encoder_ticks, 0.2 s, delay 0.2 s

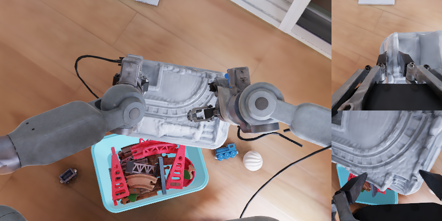R joints -20 38 -40 115 129 -29 58, 382 -90 256, 18 30 -94, 6 -96 -29, 101. L joints -5 -51 71 -100 -109 19 -54, 528 86 240, 53 -8 -85, -27 -96 -8, 22. Camera 117 53 1445, 24 -3 -97, -14 -99 0
1819,2483,1592,3353,3519,1722,2713,101,1996,1464,2857,905,808,2266,1429,22

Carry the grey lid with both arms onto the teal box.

1848,2488,1540,3388,3507,1714,2693,101,2030,1518,2861,801,800,2196,1363,6
